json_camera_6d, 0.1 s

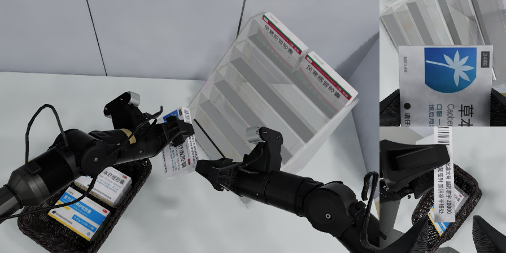R 38 75 636, -72 -16 67, 65 17 74, 43. L -31 19 695, 59 -9 80, 74 -35 -58, 73. Camera 897, 4 -50 -86
{"right": {"position": [0.038, 0.075, 0.636], "rotation": [0.231, -0.973, 0.023, 0.652, 0.173, 0.738], "gripper": 0.043}, "left": {"position": [-0.031, 0.019, 0.695], "rotation": [-0.332, -0.932, 0.144, 0.736, -0.351, -0.579], "gripper": 0.073}}

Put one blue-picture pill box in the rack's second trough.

{"right": {"position": [0.017, 0.070, 0.650], "rotation": [0.234, -0.972, 0.027, 0.645, 0.176, 0.744], "gripper": 0.043}, "left": {"position": [-0.031, 0.019, 0.695], "rotation": [-0.332, -0.932, 0.144, 0.735, -0.352, -0.579], "gripper": 0.069}}
